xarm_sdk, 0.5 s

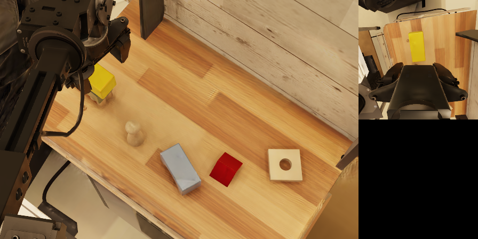R 251 137 134, 0 1 -100, 99 -15 0, 51. Camera 74 -109 767, 27 19 -94, 59 -81 0
arm.set_servo_cartesian([250.8, 137.0, 133.9, 179.9, -0.4, 81.5])
arm.set_gripper_position(777)

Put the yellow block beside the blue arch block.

arm.set_servo_cartesian([252.9, 157.8, 117.2, 180.3, 0.2, 86.0])
arm.set_gripper_position(797)
